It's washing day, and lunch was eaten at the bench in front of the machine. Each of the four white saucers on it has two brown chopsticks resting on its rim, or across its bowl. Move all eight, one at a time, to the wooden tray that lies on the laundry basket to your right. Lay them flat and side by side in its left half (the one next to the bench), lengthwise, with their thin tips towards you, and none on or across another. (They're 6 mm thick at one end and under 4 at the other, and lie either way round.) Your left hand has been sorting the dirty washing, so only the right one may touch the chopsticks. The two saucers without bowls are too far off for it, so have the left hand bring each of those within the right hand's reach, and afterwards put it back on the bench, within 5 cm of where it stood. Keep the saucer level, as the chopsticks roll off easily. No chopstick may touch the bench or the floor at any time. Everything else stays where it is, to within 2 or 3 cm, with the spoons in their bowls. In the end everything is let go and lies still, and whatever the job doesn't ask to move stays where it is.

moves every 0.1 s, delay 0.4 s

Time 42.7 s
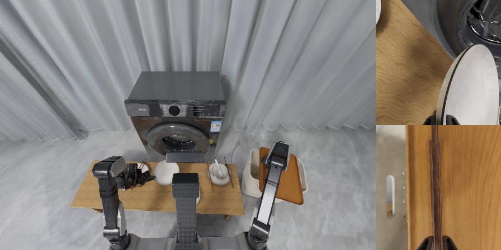C549 R628746363501600501595500468004 L433734344562569537561428533005

R503509499 L489503495498498500495
R503509499 L490502497498498500495
R502508499 L492503496
R501508498 L493503496
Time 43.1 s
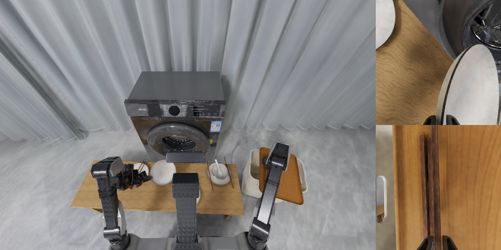C549 R629750362500600500595500467004 L429735343560570538561429534005

R501508499 L492502496498498500495
R501506499500500500514 L494503496
R501505498499500501506 L497503496
R500503498 L499503496
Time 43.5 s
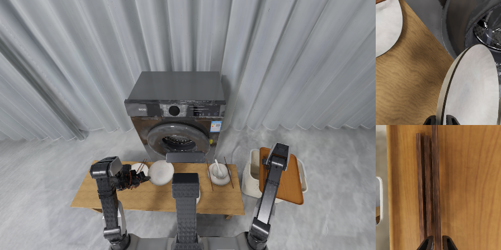C549 R630751363501600500595500468004 L426735343560570539561429535005

R500503498 L499502496
R501503498 L499502496
R501503498 L498503496
R500502499 L499502496
